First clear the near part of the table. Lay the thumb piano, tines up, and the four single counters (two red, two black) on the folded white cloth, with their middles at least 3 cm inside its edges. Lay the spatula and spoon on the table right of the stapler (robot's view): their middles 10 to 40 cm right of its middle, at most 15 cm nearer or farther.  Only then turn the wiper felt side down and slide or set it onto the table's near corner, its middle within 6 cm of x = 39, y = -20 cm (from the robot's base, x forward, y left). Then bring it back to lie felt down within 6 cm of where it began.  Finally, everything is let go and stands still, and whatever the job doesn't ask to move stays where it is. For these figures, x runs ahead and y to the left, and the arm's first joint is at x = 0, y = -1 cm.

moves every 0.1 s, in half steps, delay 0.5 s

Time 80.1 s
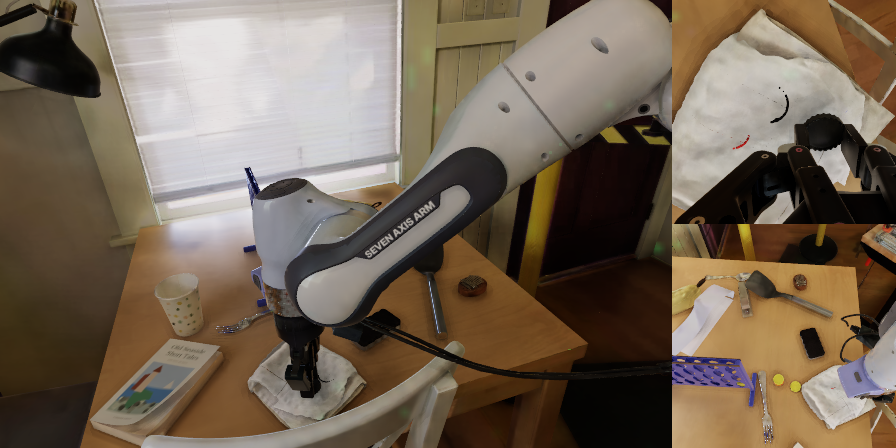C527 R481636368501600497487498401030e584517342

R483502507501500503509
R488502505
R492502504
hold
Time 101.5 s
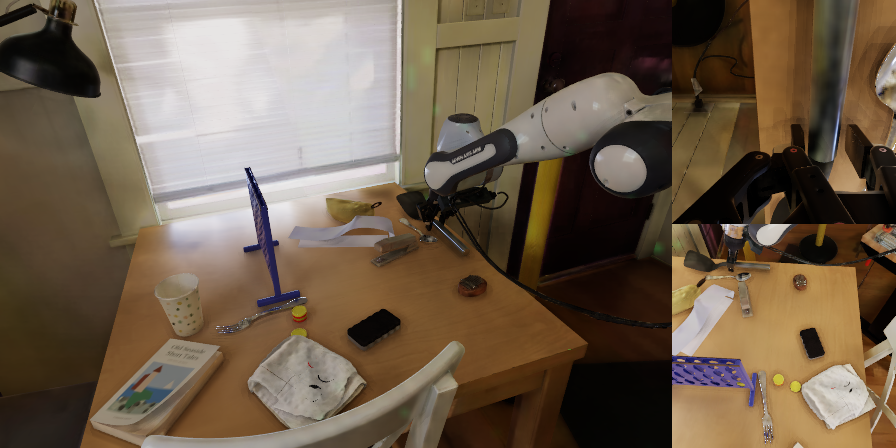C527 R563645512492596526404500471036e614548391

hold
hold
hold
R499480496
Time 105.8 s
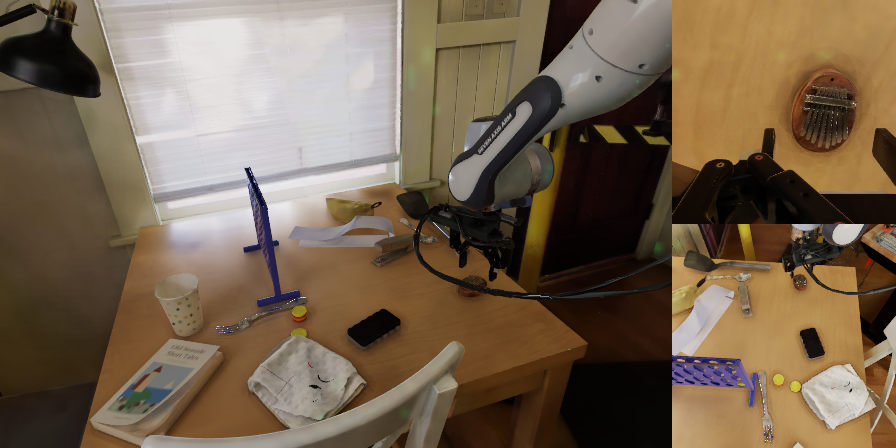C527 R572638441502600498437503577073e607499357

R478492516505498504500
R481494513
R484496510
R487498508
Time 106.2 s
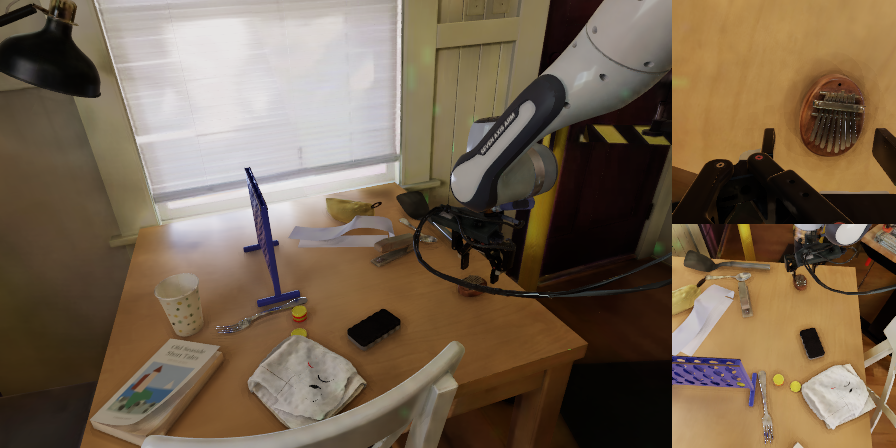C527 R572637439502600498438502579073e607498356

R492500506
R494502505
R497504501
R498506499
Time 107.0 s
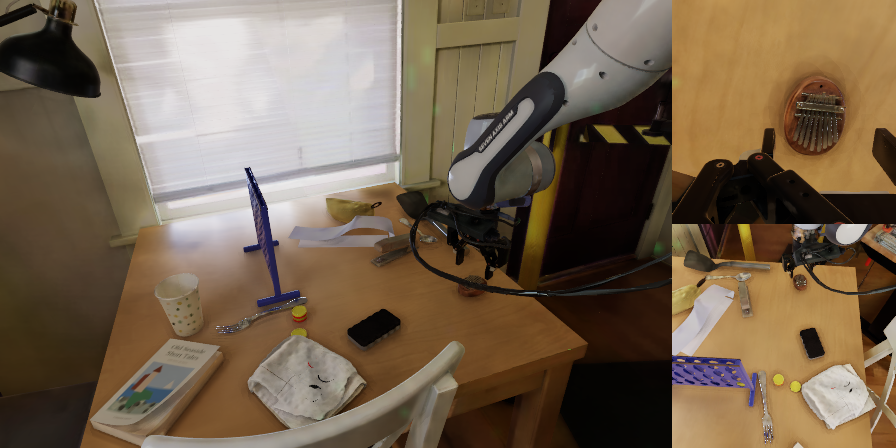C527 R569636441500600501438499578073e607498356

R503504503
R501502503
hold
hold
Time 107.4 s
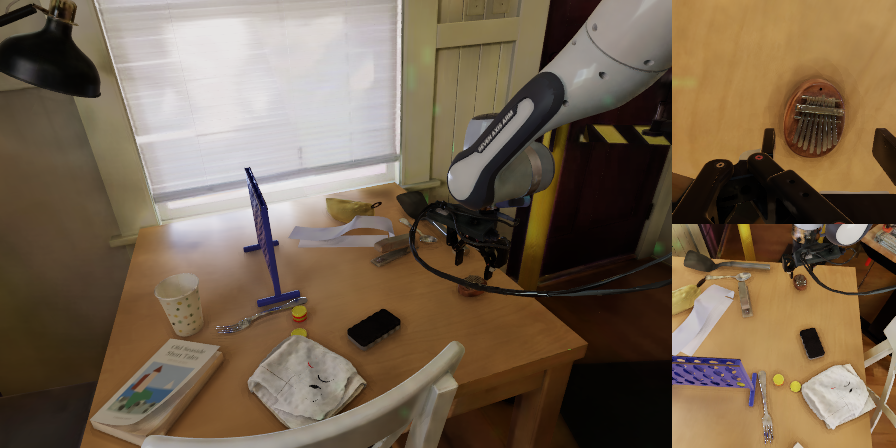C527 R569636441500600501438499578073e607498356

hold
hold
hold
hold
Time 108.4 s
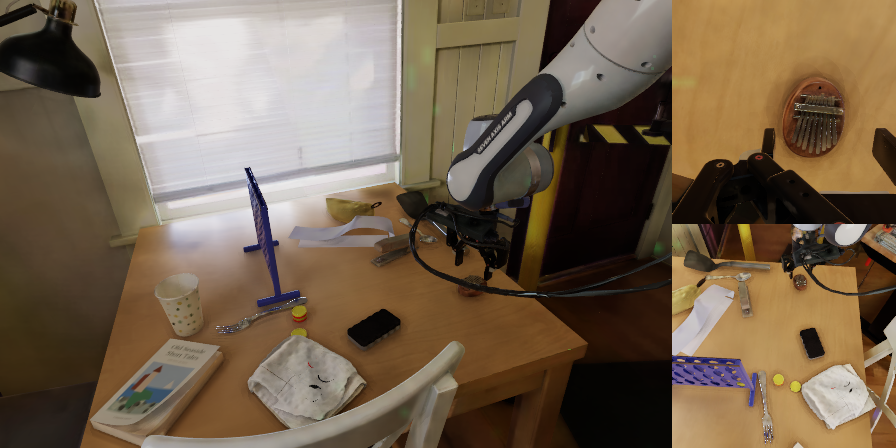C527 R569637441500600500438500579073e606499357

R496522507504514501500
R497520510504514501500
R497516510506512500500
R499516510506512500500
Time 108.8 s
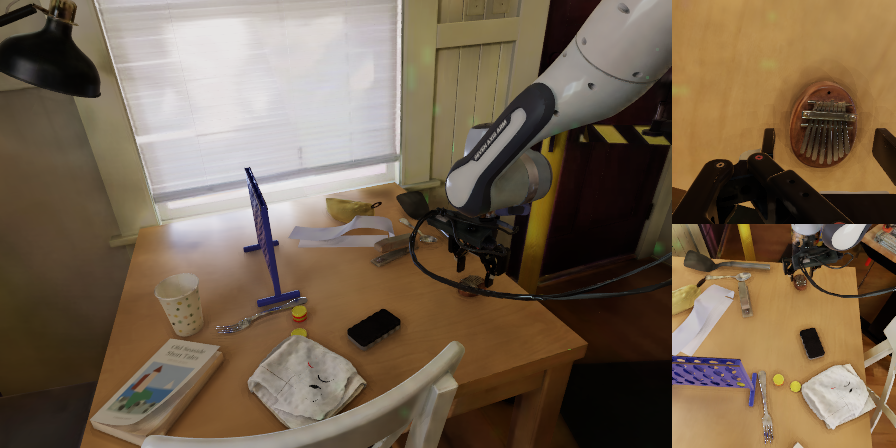C527 R570642440501600498443502582073e604501358

R498516508506512500500
R498512508506510500500
R498508508506508500500
R497504510506506502500
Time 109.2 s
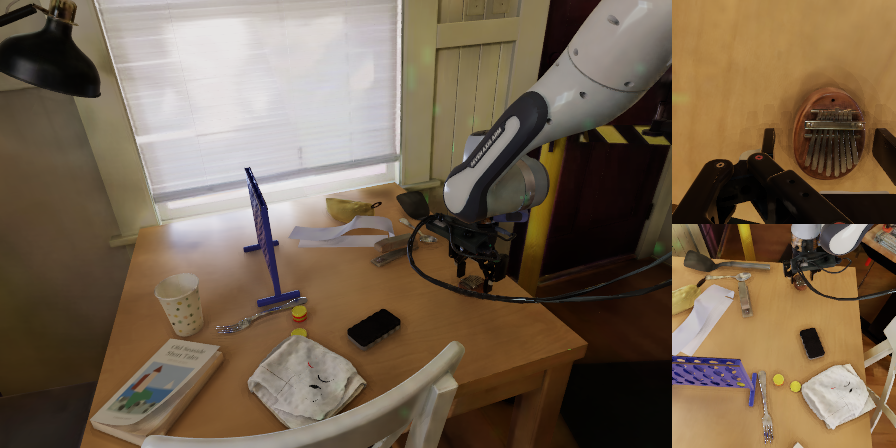C527 R570644440501600498447502585073e603503358

R497502510504506501500
R497500510504504501500
R498500506
R499500504
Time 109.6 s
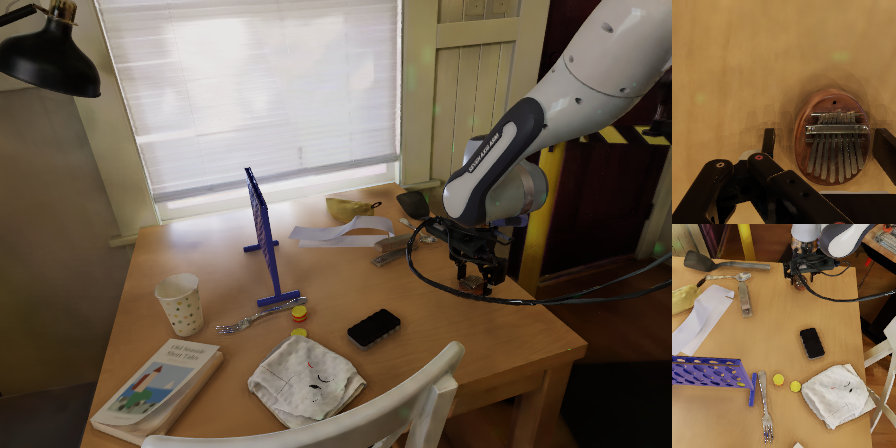C527 R570646440501600498449502586073e602504359

hold
R502502501501500498460
R503500499501500498460
R503500499501500498460
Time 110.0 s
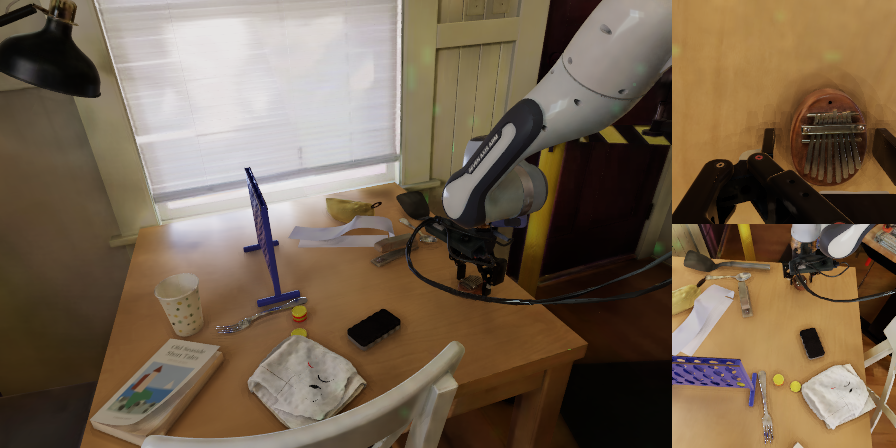C527 R570646441500600499451501587073e602504359

R502500501500500500460
R503500499500500500460
R503500499500500500460
R503500499500500500460
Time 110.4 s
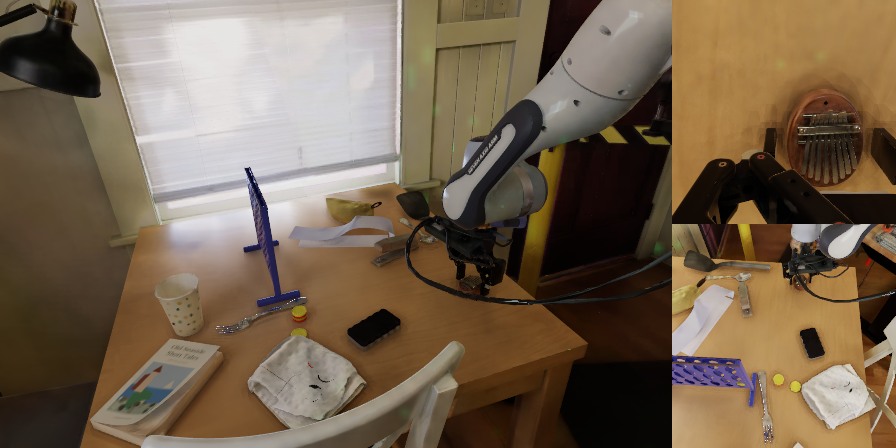C527 R569647441500600500451500587057e602504359

hold
hold
hold
hold
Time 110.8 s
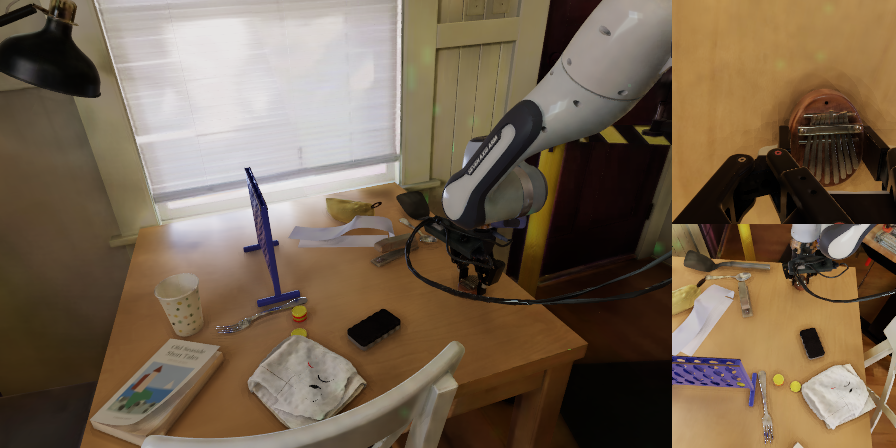C527 R569647441500600500452500587053e602504359

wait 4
R501482498
R501462498
R481432488501490498490
R464402476501482498490
R440404456501472498490
R429418440498464499490
R443444440497468497490
R446464439495464496490
R445478441495460494490
R452482451495464496490
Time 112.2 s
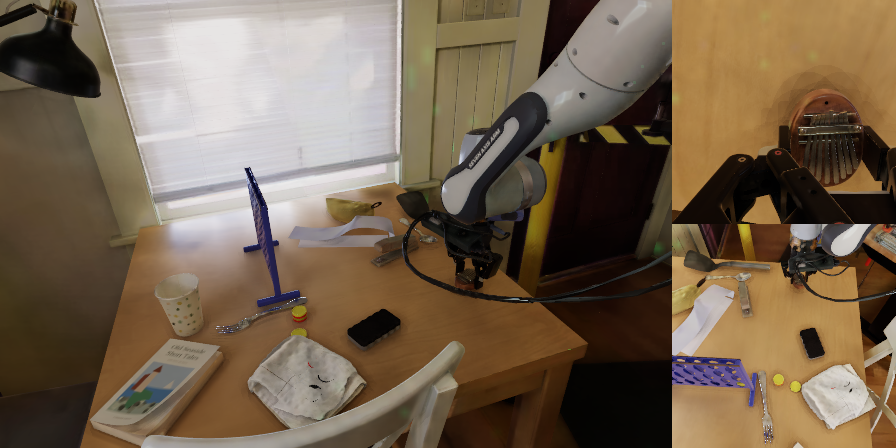C527 R564639441500600503445498584053e603501356

R442482450497462497490
R433480452497458497490
R439480460499462497490
R434480458499460497490
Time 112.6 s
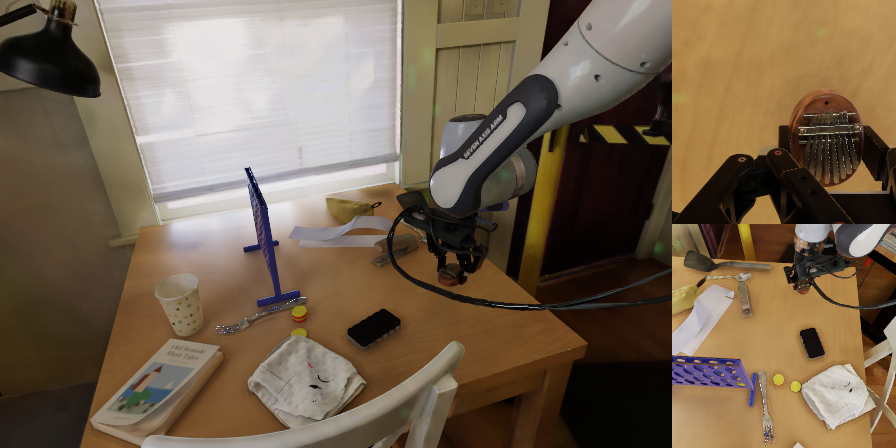C527 R553634433500600503431497572053e603498351

R430484457499458497490
R440486464499462496490
R434488462499460496490
R430492461499458496490
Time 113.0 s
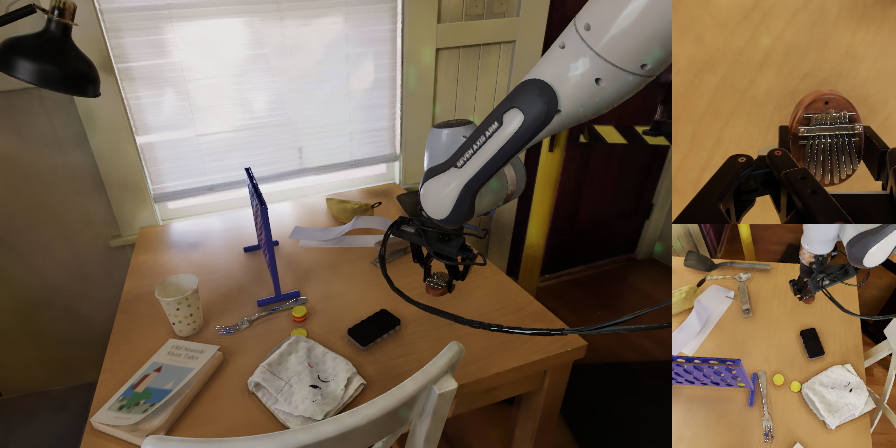C527 R543633426499600503420497560053e602498349

R439494466498462493490
R434498464498460493490
R428498463500458494490
R436500469500462494490
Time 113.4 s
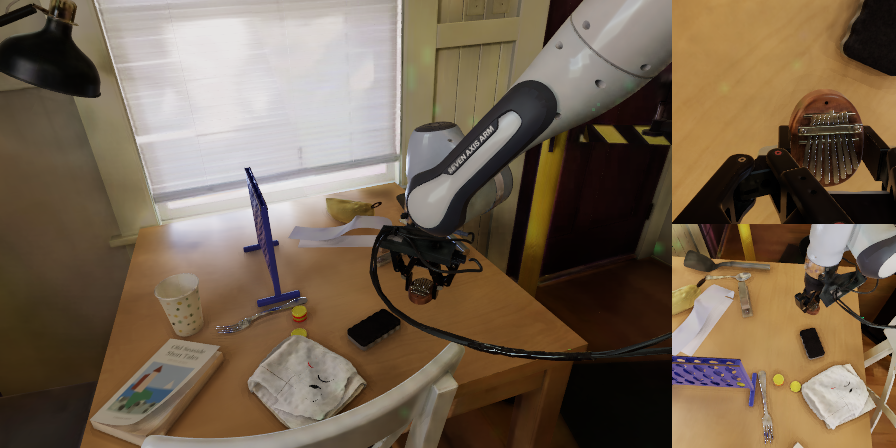C527 R533632419497600504410496544053e600499347

R431500466500460494490
R427500464500458494490
R436498469500462494490
R432498468500460494490
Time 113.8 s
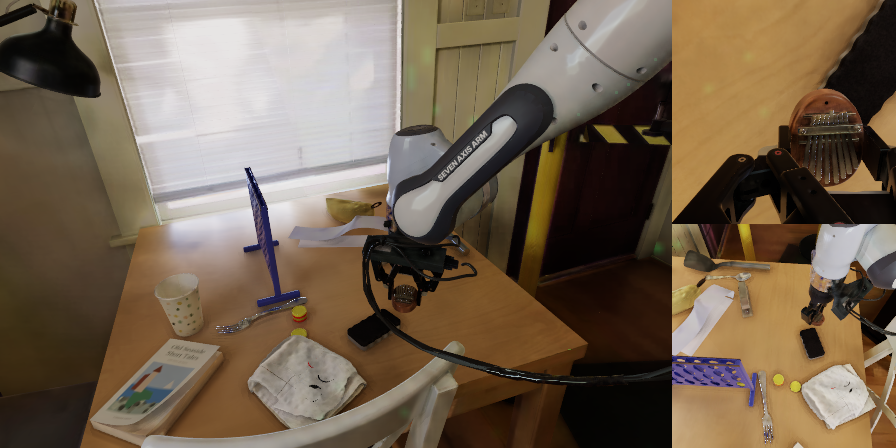C527 R524632414497600504405496530053e598500346

R427500464502458494490
R436500469502462494490
R431500466502460492490
R427500464502458492490
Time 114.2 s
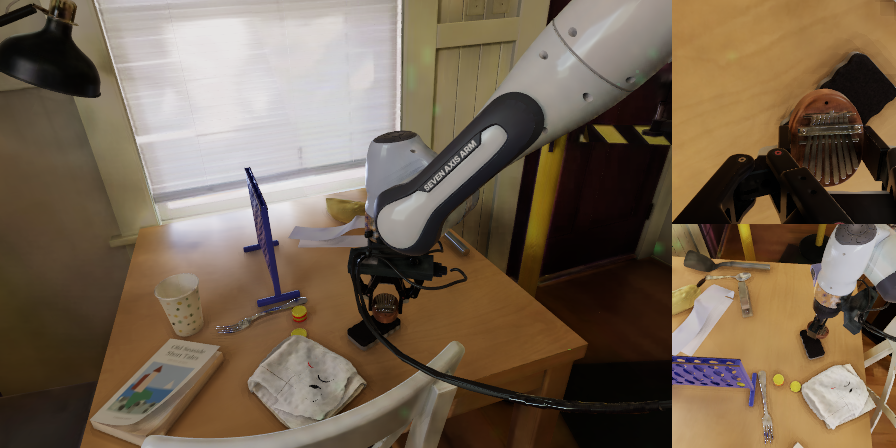C527 R514632407495600504401495512053e596502345

R436500471501462492490
R431500468502460494490
R427502466502458494490
R436502471502462494490
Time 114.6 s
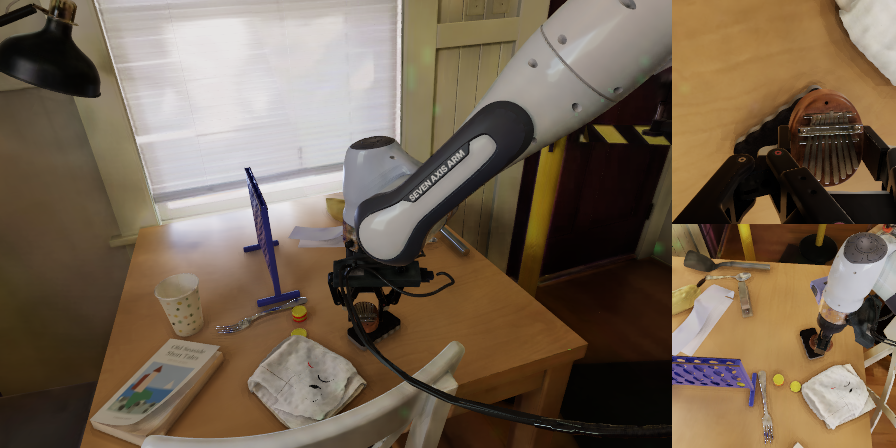C527 R504632402494600504400494495053e593505344

R431502466502460494490
R425502464502456494490
R434502469502462492490
R429504467502460492490
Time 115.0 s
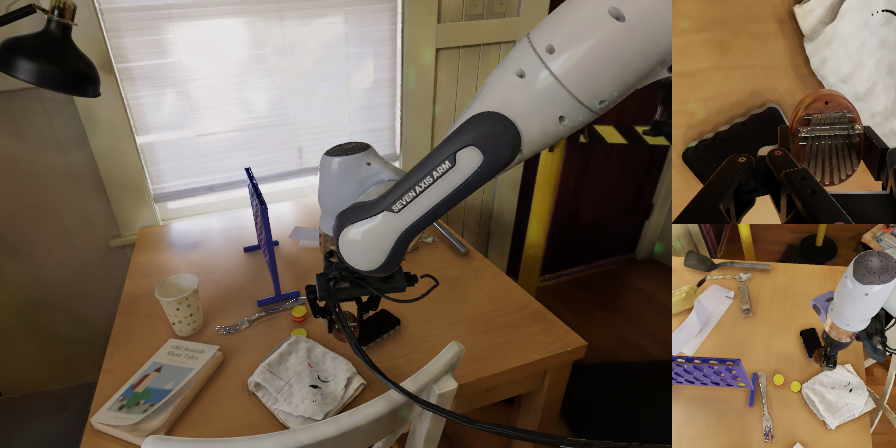C527 R492631395493600504403494475053e589510343

R429506467504460495490
R432508470504462495490
R439512472504464495490
R448512477502468492490
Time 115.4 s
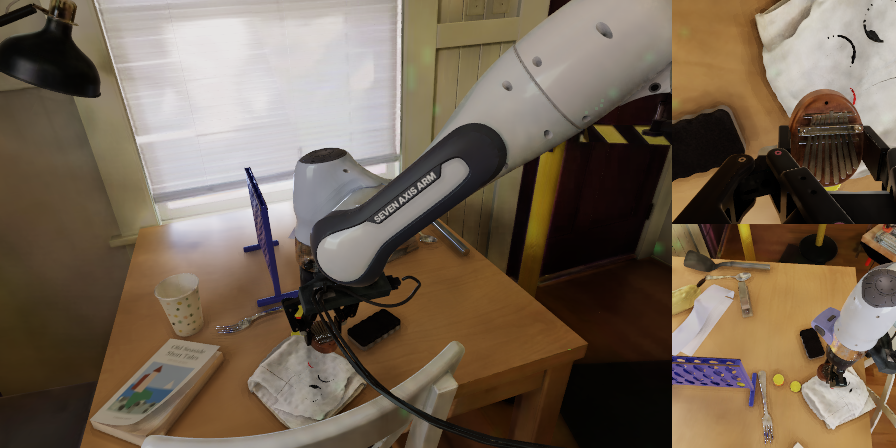C527 R484631389492600503408494460053e586514343

R457512482502472492490
R464510487502476494490
R469508490504480495490
R479506493504484495490
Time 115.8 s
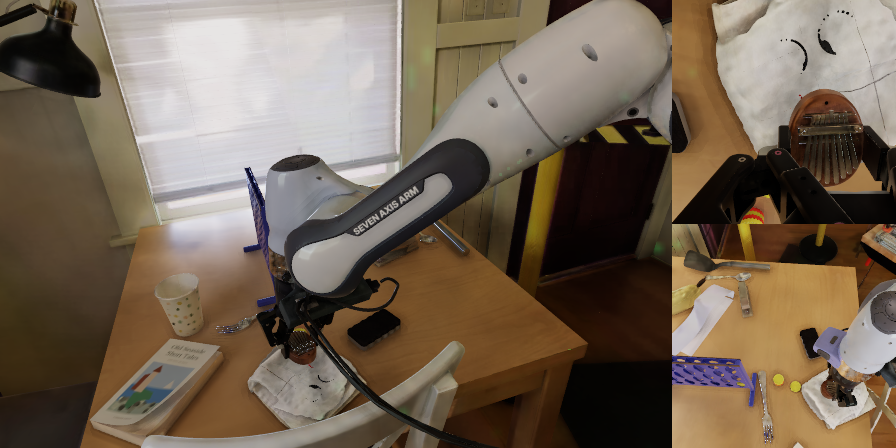C527 R473632383491600502417494444053e582521343

R487510494502488492490
R491512495502490492490
R494516494502490492490
R494518494502490494490
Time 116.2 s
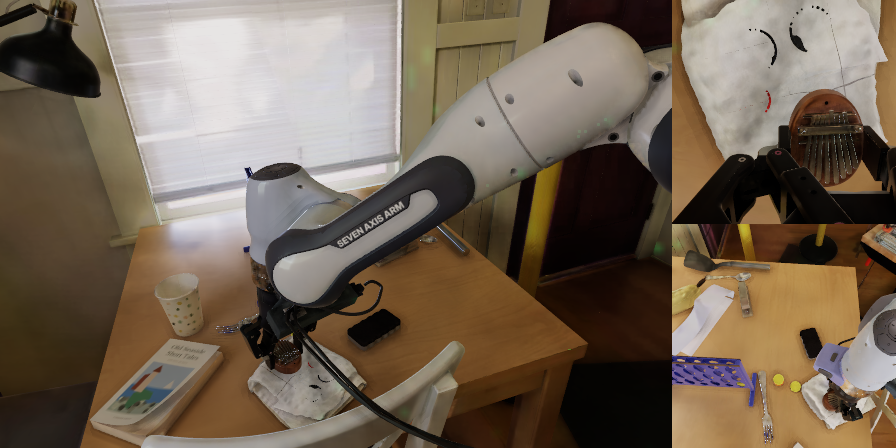C527 R468634381490600502422494438053e580526343

R495514494502490494490
R497508495502492494490
R497502495504492495490
R499500496504492495490
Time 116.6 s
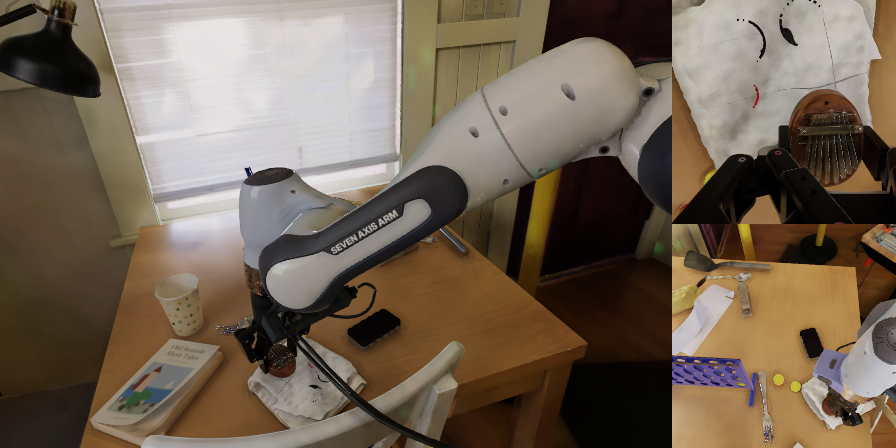C527 R466635381491600501423494436053e579529343

R499498496504492495490
R499498496502492494515
R501500496502494494515
R501500498501496496515
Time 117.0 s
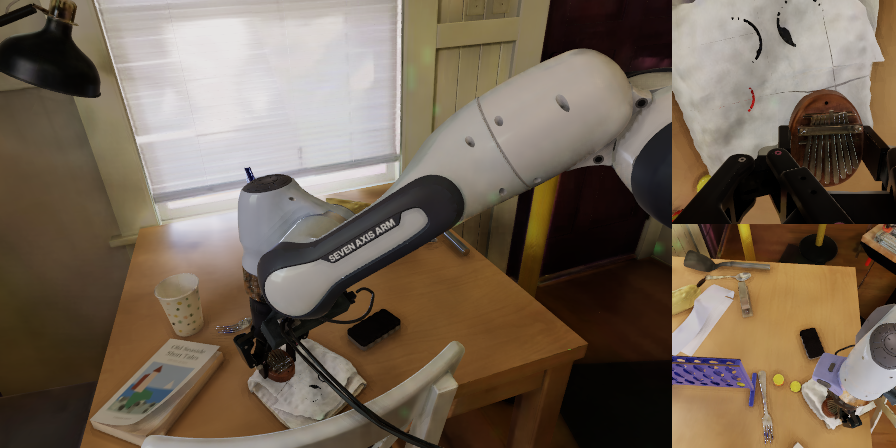C527 R466637381491600501424494436053e578531343

R501502503501498496510
R501504503
R501502504
R501502504
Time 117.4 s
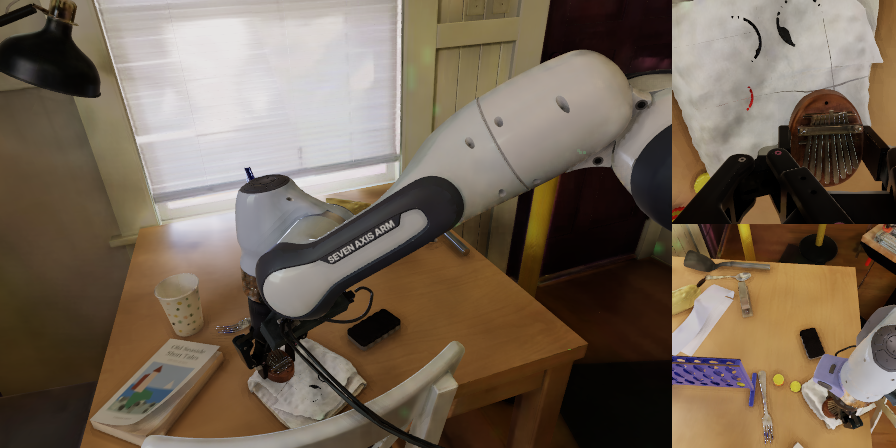C527 R466636380492600502425495434058e578531343

R503500505
R501500503
R502498501
hold
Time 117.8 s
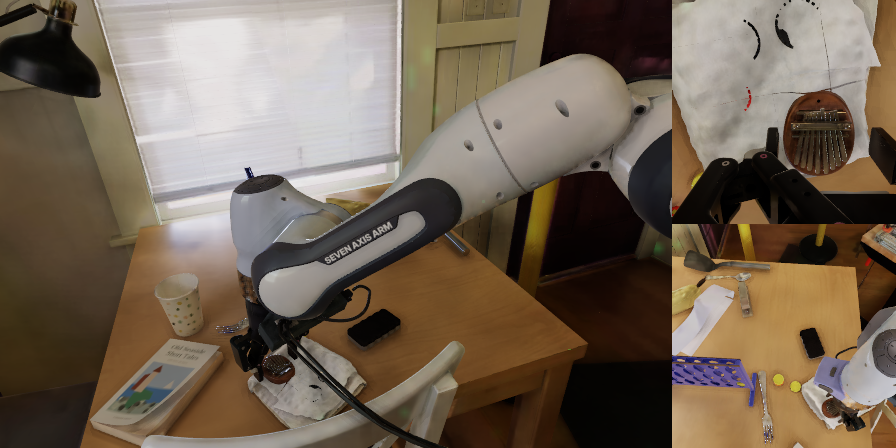C527 R466637380493600502426496433068e578533343

hold
hold
hold
hold
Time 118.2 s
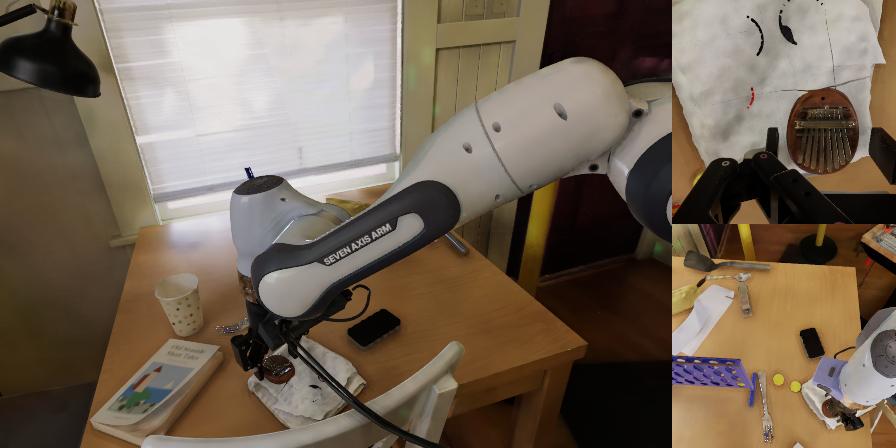C527 R466637381494600502426497433068e578533343

hold
hold
hold
hold
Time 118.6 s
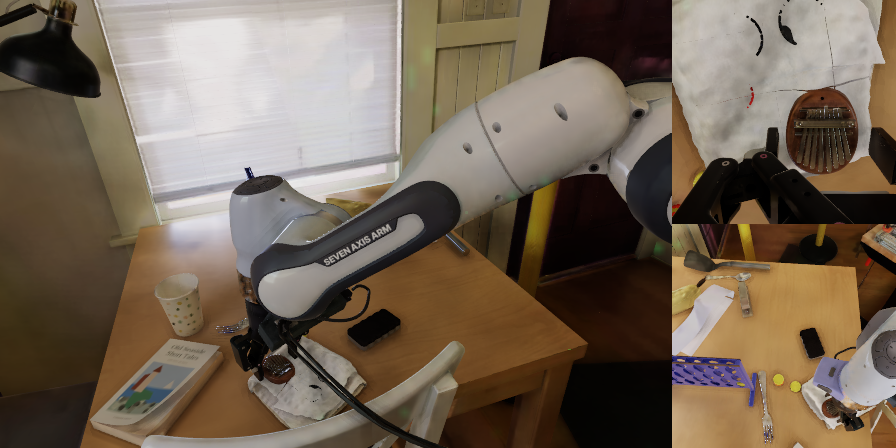C527 R466637381494600502426497433068e578532343

R504482499
R510464503
R523458514505486506500
R540454521508472509500
R556464528511460512500
R570472531512454514500
R577482529512452514500
R581484523510450516500
R579486516509450518500
R575484513507448519500
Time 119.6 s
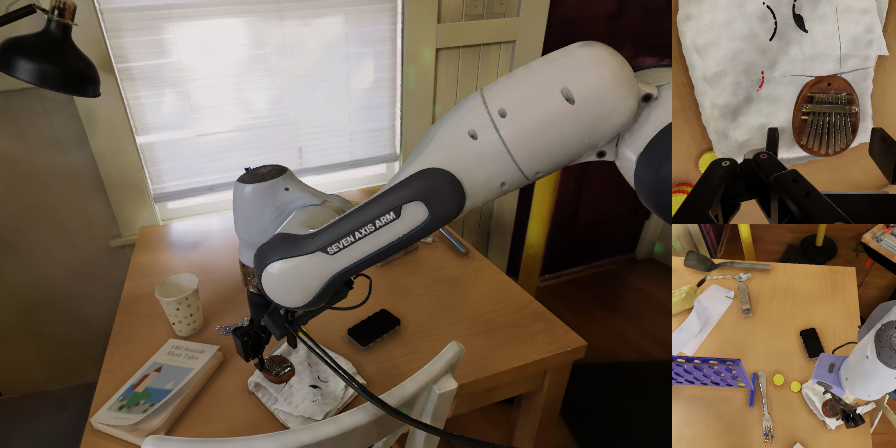C527 R467632384490599505433497426068e580527343

R574484513506448521506
R572482512506448521506
R571482514505450523507
R569480515505450523500
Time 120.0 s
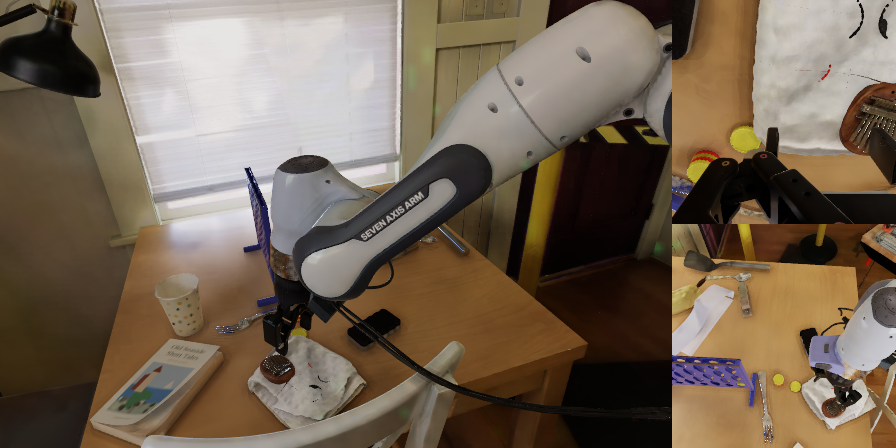C527 R475631392482598508453498412068e586517346

R565480514505450525500
R562478515502450526500
R560478517500450525500
R557478518500452527500
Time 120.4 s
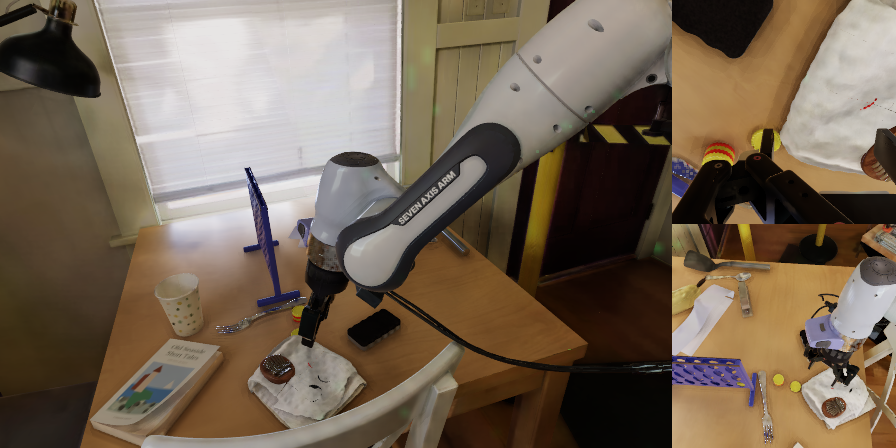C527 R486632398471596504480498402075e595510355

R554478521500454527505
R550482522499454529505
R543488522497454529506
R541492521493454527500
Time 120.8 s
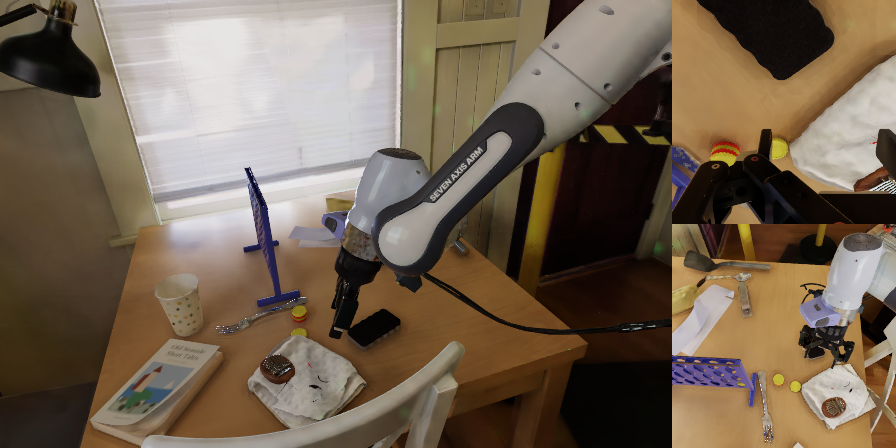C527 R495632402463593495506497400076e606507366

R537494522492454527500
R531494522492456527500
R515492519493468523500
R504492520493472521500
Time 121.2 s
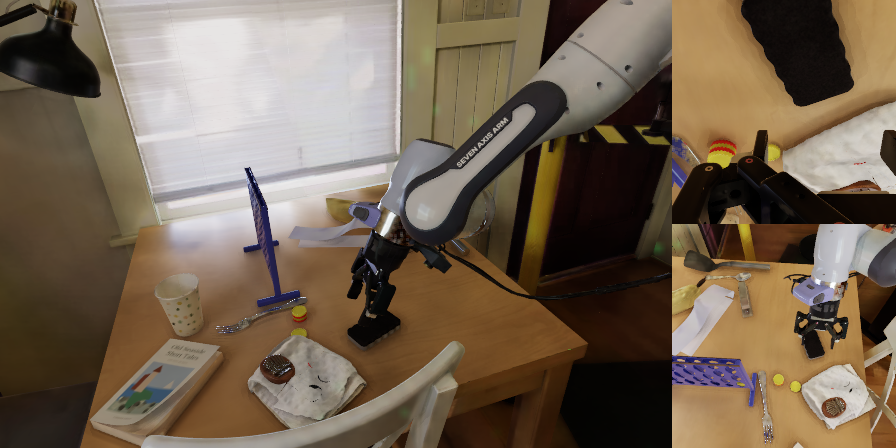C527 R504630406456589486528498404082e618508377

R496494518495476517500
R495494517497476516500
R493492517498482514500
R491494516498490512500
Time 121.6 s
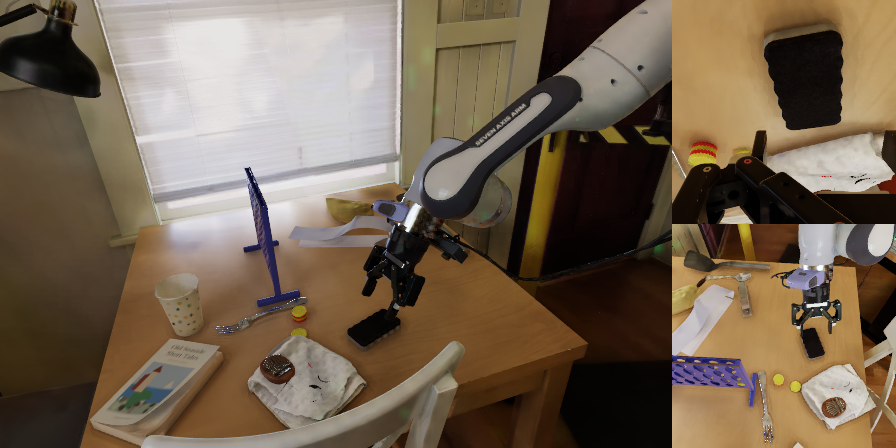C527 R513632410454584472548497412083e629513386

R488498513501494511500
R488500513501498509500
R486502510502498507500
R488500513502500507500
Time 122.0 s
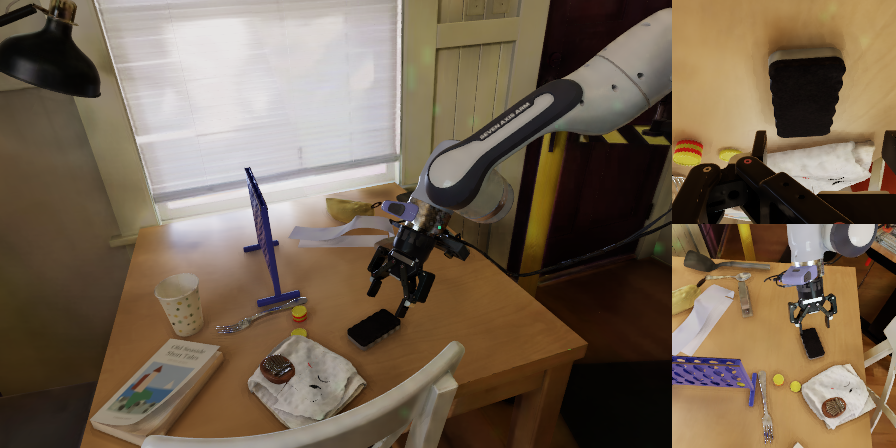C527 R516634411453581463559497419083e634518390

R487494515502500507500
R489492515502500507500
R489490515502500507500
R489488515503500505500
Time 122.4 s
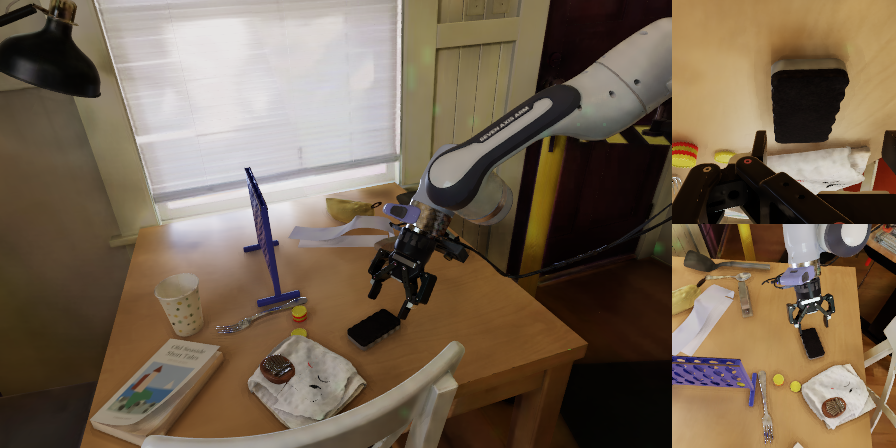C527 R516636411453580462560497420083e635520392

R489486515503500505500
R489486513505500506500
R490488512
R492492506
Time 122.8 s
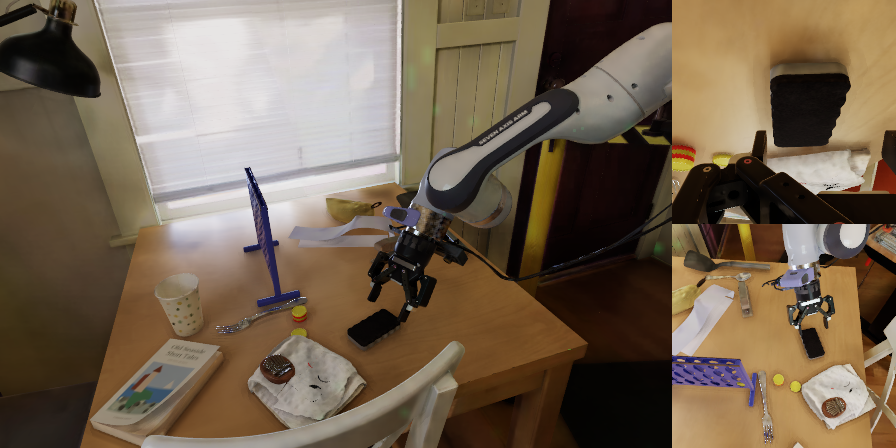C527 R516637411453579461560497420083e635521392

R494496505
hold
hold
hold
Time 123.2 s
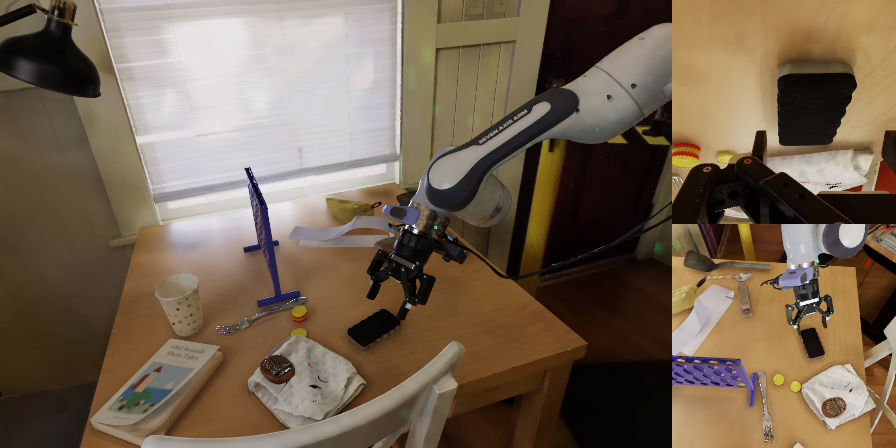C527 R515635413452579462561499421083e635522392

hold
hold
hold
hold
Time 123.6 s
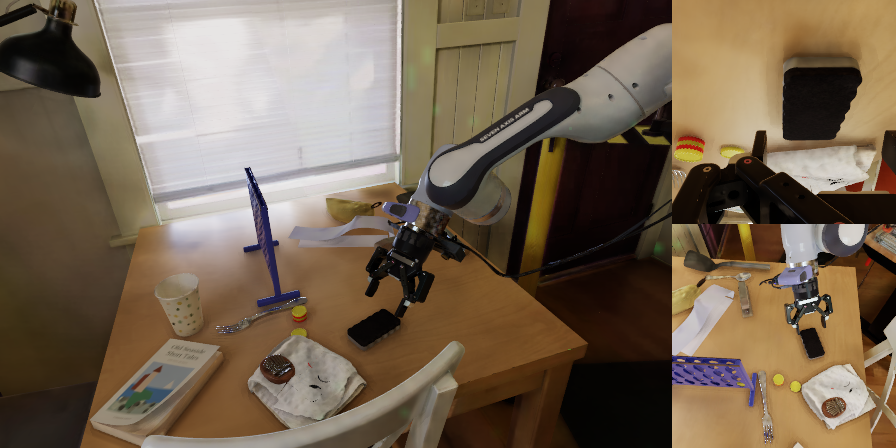C527 R515635413451579462561500421083e635522393

hold
hold
R501516498
R503530499
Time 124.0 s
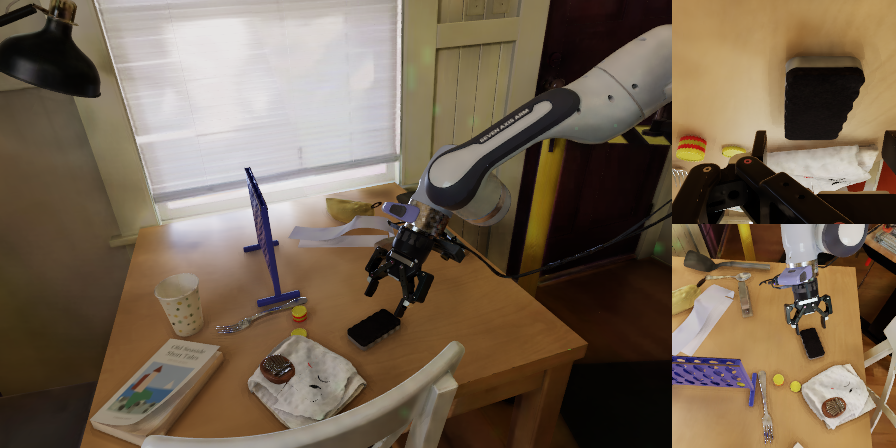C527 R514635413451579463560500420083e635523393

R503540499
R503542499
R503540503501502498500
R501534504
R500530506
R500528506
R499528508
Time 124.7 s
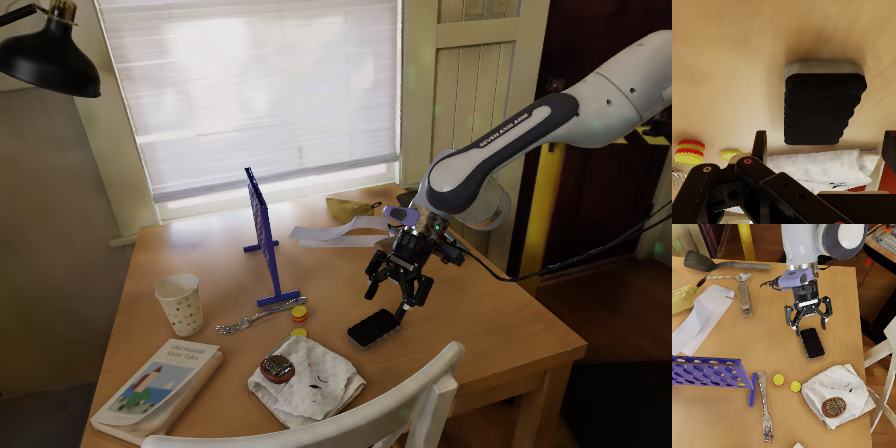C527 R514639412450578462560500420083e635525394

R499526508
R499520510
R499516510
R499512510
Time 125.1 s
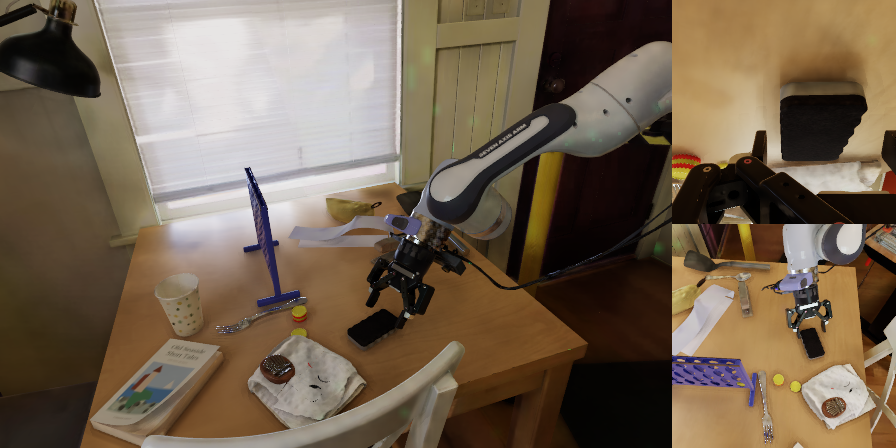C527 R514642412449578462560500420083e635527395

R499510508
R501510509
R500510506
R501506504
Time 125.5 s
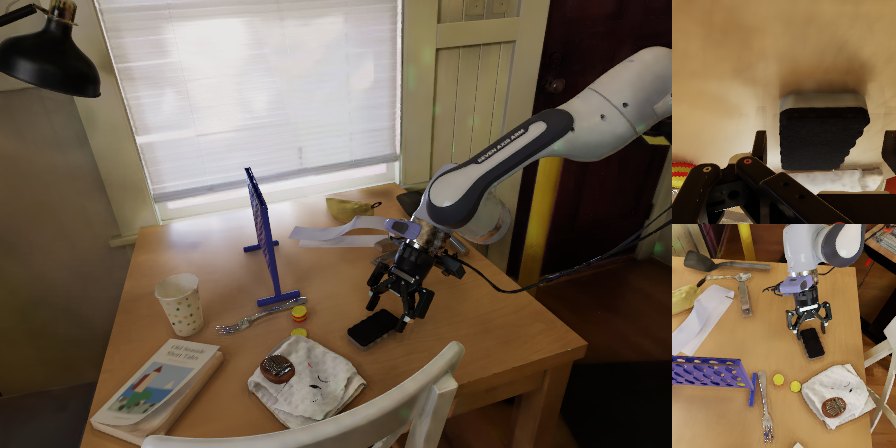C527 R514644412449577462560500420083e635528395

hold
R502500501498500499460
R503498499498500499460
R503498499498500499460
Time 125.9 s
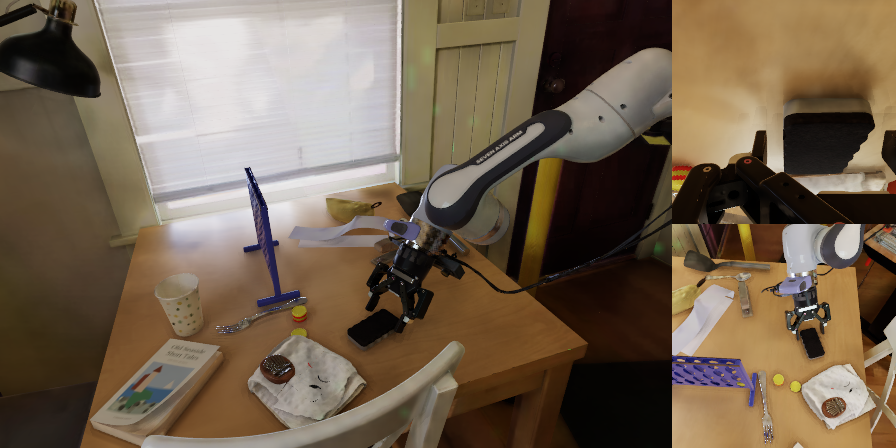C527 R514645413450578463560500420083e634528395

R503498497498500499460
R503498497498500499460
R503498497498500499460
R504498495498500499460
